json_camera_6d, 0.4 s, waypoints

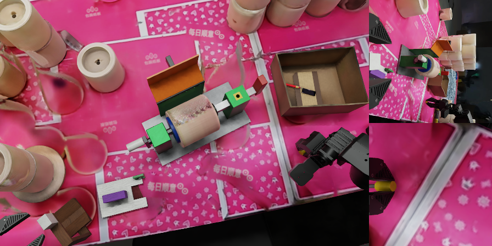R 399 90 1008, 12 14 98, -68 -71 18, 18. L -368 253 740, 72 -53 46, 66 73 -19, 60. Camera 1021, 0 -25 -97
{"right": {"position": [0.399, 0.090, 1.008], "rotation": [-0.725, 0.688, -0.009, -0.678, -0.712, 0.181], "gripper": 0.018}, "left": {"position": [-0.368, 0.253, 0.740], "rotation": [0.233, -0.439, -0.868, 0.659, 0.727, -0.192], "gripper": 0.060}}

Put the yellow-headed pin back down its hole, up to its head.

{"right": {"position": [0.399, 0.053, 0.863], "rotation": [-0.725, 0.688, -0.008, -0.678, -0.713, 0.181], "gripper": 0.000}, "left": {"position": [-0.368, 0.252, 0.740], "rotation": [0.232, -0.439, -0.868, 0.658, 0.728, -0.192], "gripper": 0.060}}
